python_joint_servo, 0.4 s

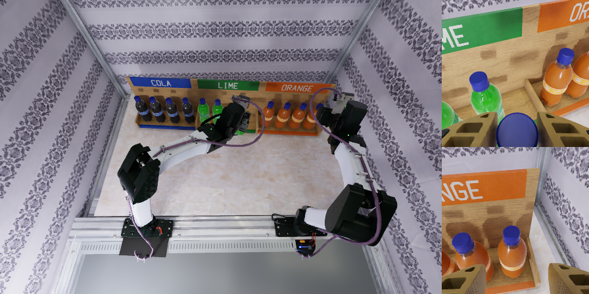R joints -20 76 55 -4 -6 -3, 406 -429 236, 89 -20 -42, -21 -98 1, 47. L joints -47 108 85 -1 -21 -9, 414 -81 223, 83 -40 -39, -44 -90 0, 29. Camera -104 1 848, 49 1 -87, 0 -100 -1
right.servo_j([-0.347, 1.321, 0.957, -0.062, -0.113, -0.056])
right.gripper.move(0.047)
left.servo_j([-0.825, 1.882, 1.486, -0.016, -0.370, -0.159])
left.gripper.move(0.029)

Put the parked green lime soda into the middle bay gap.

right.servo_j([-0.345, 1.320, 0.960, -0.055, -0.112, -0.057])
left.servo_j([-0.841, 2.166, 1.963, -0.221, -0.473, -0.241])
left.gripper.move(0.000)
